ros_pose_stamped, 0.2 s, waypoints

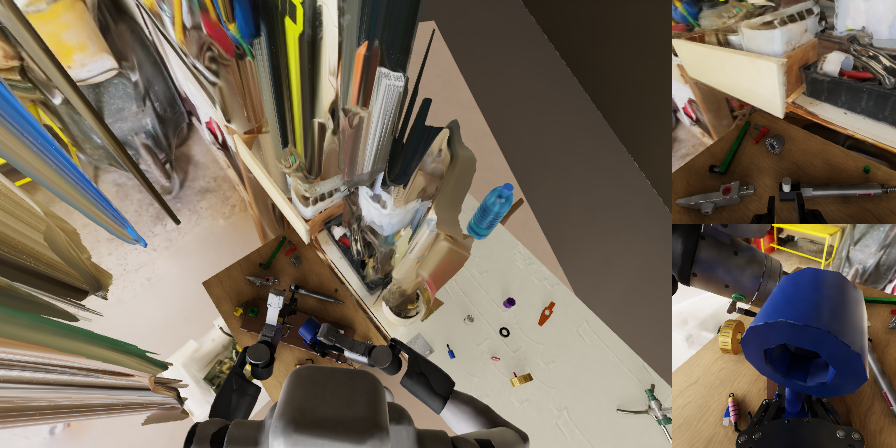R 285 88 9, 29 81 -52, 94 -33 0, 19. L 412 172 12, 85 -14 -50, -20 -98 -6, 24. Camera 37 12 1202, 47 2 -88, 5 -100 1
right_pose: {position: {x: 0.2851, y: 0.0879, z: 0.0090}, orientation: {x: -0.711, y: -0.503, z: -0.402, w: 0.282}}
right_gripper: {position: 0.0193}
left_pose: {position: {x: 0.4116, y: 0.1717, z: 0.0116}, orientation: {x: 0.860, y: -0.100, z: 0.500, w: 0.025}}
left_gripper: {position: 0.0237}

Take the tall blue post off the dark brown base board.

right_pose: {position: {x: 0.2962, y: 0.1011, z: 0.0145}, orientation: {x: -0.734, y: -0.460, z: -0.424, w: 0.263}}
right_gripper: {position: 0.0000}
left_pose: {position: {x: 0.4116, y: 0.1717, z: 0.0118}, orientation: {x: 0.860, y: -0.100, z: 0.500, w: 0.025}}
left_gripper: {position: 0.0229}
